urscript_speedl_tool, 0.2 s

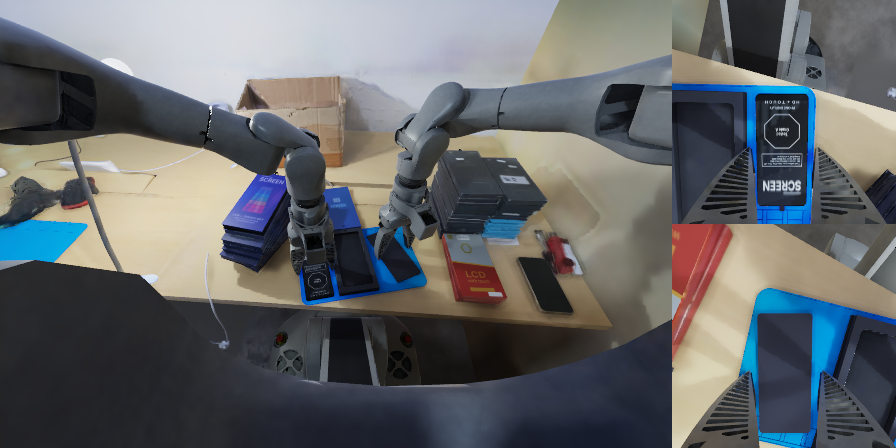R 157 598 459, -1 100 0, -91 -1 -41, 86. L -56 599 400, 0 100 0, -98 0 -19, 79. Base. Head 0 47. Camera 624, 0 73 68, 100 0 0

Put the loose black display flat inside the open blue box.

speedl(in_tool([0.002, 0.003, 0.009, 0.00, 0.00, 0.00]), a=5) # right
rq_move(72) # right
speedl(in_tool([0.014, 0.014, 0.027, -0.02, 0.02, 0.01]), a=5) # left
rq_move(88) # left
set_base([0.000, 0.000, 0.00])
set_head([0.00, 0.00])
